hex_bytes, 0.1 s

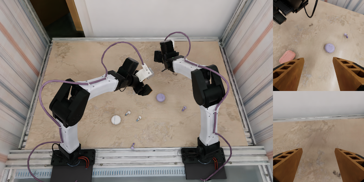R 173 860 729, 5 64 76, 100 0 -6, 79. L 55 847 522, 65 71 28, 45 -7 -89, 66. Camera 950, 0 87 50, 100 -1 0

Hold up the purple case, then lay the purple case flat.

8008008008008008002737FB83A8277CC81C84847B
